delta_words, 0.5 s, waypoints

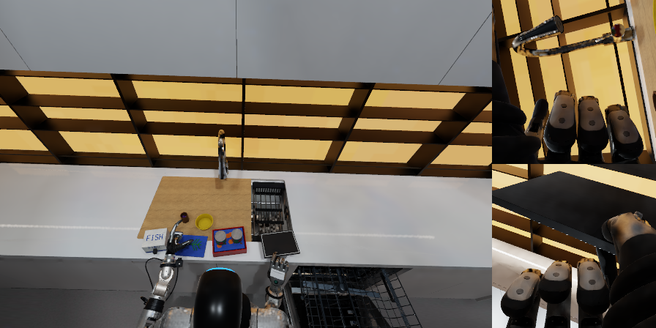R 161 881 322, 13 18 98, -4 98 -17, 6, tips -2 -85 138, -2 -108 139, 3 -82 91, 19 -84 92, 32 -91 85. L -231 812 389, 82 -23 52, -56 -15 81, 82, tips -13 51 139, -15 155 138, 6 89 85, 19 95 84, 32 100 78. Camera 963, 2 71 71, 100 -3 0

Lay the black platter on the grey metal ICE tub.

R left 12 down 17 ccw 1 tipleft 1 close 6t500500500i500500500 L right 0
